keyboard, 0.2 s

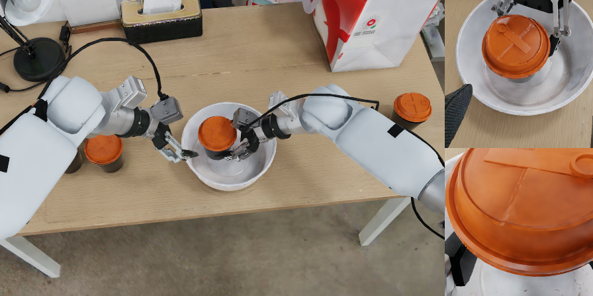R -9 926 478, -76 64 8, 11 1 99, 69. L -70 818 441, 60 76 23, 36 -1 -93, 97. Camera 1004, 0 89 45, 100 0 0

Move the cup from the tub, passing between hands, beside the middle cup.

R> d1 r33 s9 q6 x7 L> r21 s6 e5
